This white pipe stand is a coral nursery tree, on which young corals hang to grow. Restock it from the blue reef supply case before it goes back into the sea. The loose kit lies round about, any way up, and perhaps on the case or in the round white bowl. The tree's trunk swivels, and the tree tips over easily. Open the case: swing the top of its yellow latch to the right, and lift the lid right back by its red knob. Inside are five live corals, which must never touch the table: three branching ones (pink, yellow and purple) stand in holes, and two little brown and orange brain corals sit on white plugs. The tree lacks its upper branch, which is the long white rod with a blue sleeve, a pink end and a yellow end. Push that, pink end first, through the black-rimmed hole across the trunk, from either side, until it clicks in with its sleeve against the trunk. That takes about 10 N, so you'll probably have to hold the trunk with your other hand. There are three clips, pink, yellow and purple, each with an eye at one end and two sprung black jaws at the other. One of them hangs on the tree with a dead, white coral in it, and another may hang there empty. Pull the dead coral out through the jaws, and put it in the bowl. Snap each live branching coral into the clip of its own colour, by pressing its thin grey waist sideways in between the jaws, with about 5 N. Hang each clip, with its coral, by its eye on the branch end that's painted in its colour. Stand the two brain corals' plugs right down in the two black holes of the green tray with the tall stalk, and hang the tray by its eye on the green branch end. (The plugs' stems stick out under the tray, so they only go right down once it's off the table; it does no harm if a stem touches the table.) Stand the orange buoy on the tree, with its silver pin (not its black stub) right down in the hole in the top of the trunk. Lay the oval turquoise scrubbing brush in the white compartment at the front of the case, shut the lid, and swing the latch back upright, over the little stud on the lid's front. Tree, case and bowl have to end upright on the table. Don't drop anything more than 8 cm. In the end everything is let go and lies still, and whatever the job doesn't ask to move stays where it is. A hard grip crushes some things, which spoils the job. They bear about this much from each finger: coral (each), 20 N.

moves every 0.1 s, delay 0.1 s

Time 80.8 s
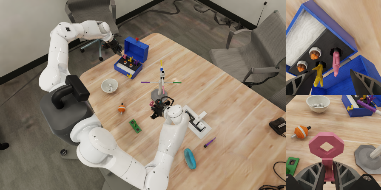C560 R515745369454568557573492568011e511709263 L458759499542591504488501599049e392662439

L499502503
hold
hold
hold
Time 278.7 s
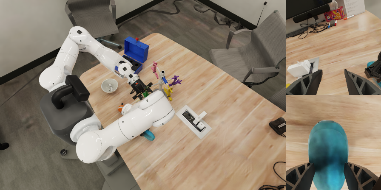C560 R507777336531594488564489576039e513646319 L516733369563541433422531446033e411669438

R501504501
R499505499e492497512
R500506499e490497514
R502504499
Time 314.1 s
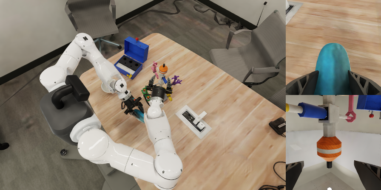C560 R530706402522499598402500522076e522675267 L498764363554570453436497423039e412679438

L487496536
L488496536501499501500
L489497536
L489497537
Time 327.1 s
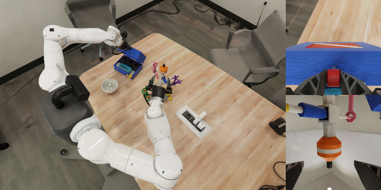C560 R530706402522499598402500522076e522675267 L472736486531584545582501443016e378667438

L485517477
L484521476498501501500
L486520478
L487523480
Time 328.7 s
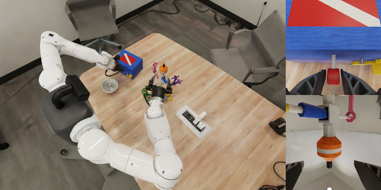C560 R530706402522499598402500522076e522675267 L456768464529587541582500443033e370675436

hold
hold
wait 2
L496491496
L493482491
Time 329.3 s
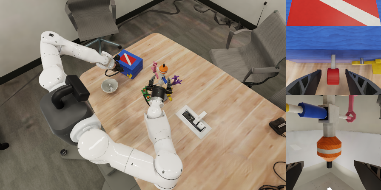C560 R530706402522499598402500522076e522675267 L456768463529587541582500442035e369675436

L493470488
L493464487
L497475493
L500490498
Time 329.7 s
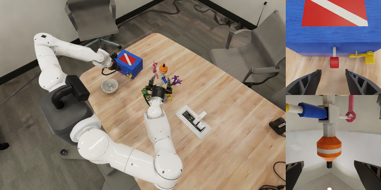C560 R530706402522499598402500522076e522675267 L453757459529587541582500442035e362675433

hold
hold
hold
hold
hold
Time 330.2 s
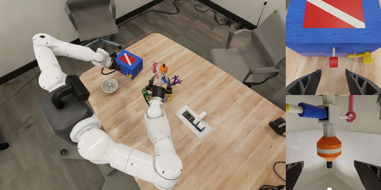C560 R530706402522499598402500522076e522675267 L453757459529587541582500443035e362675433

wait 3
L513504495501498505494
L526508490502497511494
L535510486502499513490
L533511486505500513493
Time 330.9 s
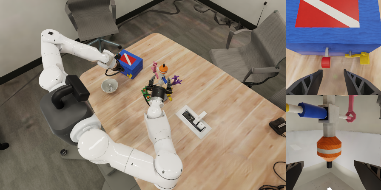C560 R530706402522499598402500522076e522675267 L458758456518588543584509446029e375672437

L532512485507502514500
L526511486505502511500
L525512485507503510500
L524516483510503511500e568499488
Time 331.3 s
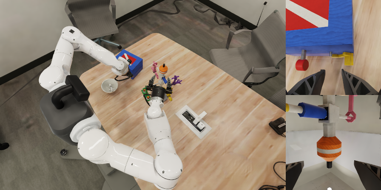C560 R530706402522499598402500522076e522675267 L470763450502585552580530448024e405670439

L521515481508504509500e560496485
L510519500505503505500
L503526515503501502500
L497528518
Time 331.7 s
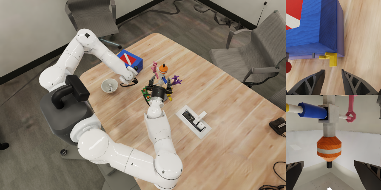C560 R530706402522499598402500522076e522675267 L476771449498581559575540448024e421671435

L498524515e508505497
L499518512e508501497
L499514510
L497504508499500498500
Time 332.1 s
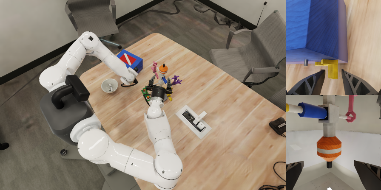C560 R530706402522499598402500522076e522675267 L476777453497581559575541448024e422673435

L493497506498500497500
L491492506498500496500
L491493505498501496500
L490493507497500496500
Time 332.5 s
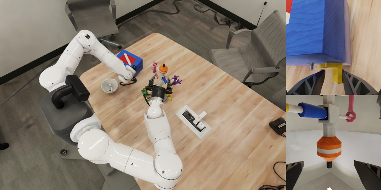C560 R530706402522499598402500522076e522675267 L474776455503583556577534446024e416671437

L489494507497499496500
L489496507497499496500
L489497506497500496500
L489498507498500497500
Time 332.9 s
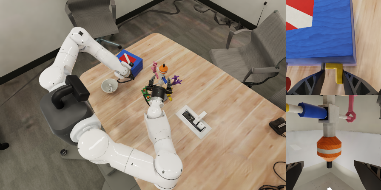C560 R530706402522499598402500522076e522675267 L471774457507585553579528445024e409669439

L490499506498500498500
L493500504
L495501502
L501502498
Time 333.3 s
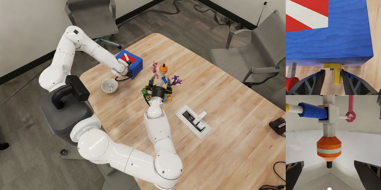C560 R530706402522499598402500522076e522675267 L469773459510586551579524444024e404668440

L505502495
L503491489
L500480486
L500470485
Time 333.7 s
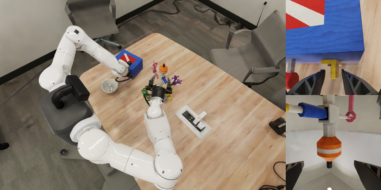C560 R530706402522499598402500522076e522675267 L469770456509586551579525444024e404667439

L499465485
L500478491
L501493497
hold
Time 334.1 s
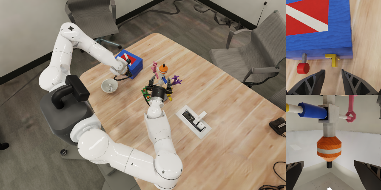C560 R530706402522499598402500522076e522675267 L469760451510586551579524444024e401663439

hold
hold
hold
hold
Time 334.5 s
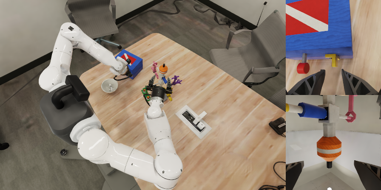C560 R530706402522499598402500522076e522675267 L469760451510586551579524444024e401663439

hold
hold
hold
hold
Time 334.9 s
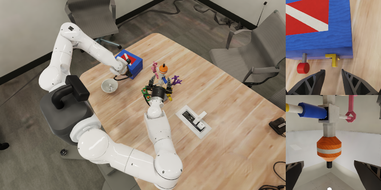C560 R530706402522499598402500522076e522675267 L469760452509586551579524444024e401663439

hold
hold
hold
hold
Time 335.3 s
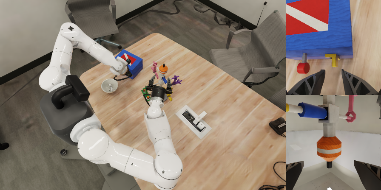C560 R530706402522499598402500522076e522675267 L469760452509586551579524444024e401663439

done
